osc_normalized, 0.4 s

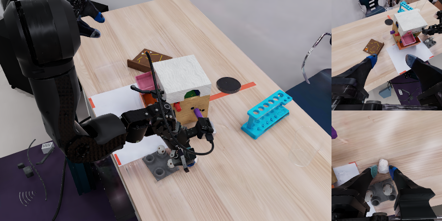R 267 -190 13, 37 -10 -93, -25 -97 1, 27. L 172 211 220, 74 -37 -57, -44 -90 1, 71. Camera -18 -644 771, 29 62 -73, 91 -43 0

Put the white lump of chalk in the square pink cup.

[0.012, -0.005, 0.015, 0.001, -0.007, -0.001, 0.58, 0.000, 0.000, 0.000, 0.000, 0.000, 0.000, -0.50]
